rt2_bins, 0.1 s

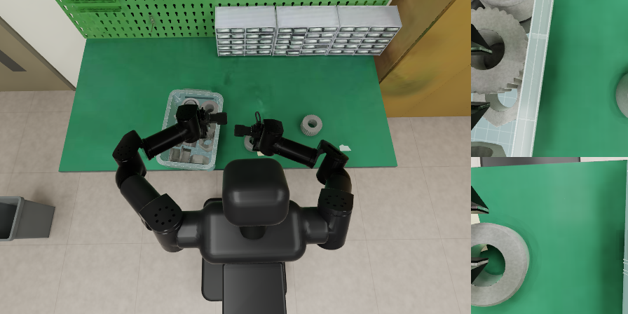R 427 -69 60, 2 15 -99, 99 -11 0, 48. L 486 184 116, 8 -8 -99, -100 0 -8, 52. Camera -34 40 1261, 32 0 -95, -3 -100 -1

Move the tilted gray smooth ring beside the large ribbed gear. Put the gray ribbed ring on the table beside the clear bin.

0 129 129 126 128 128 128 137 129 128 125 128 128 128 129
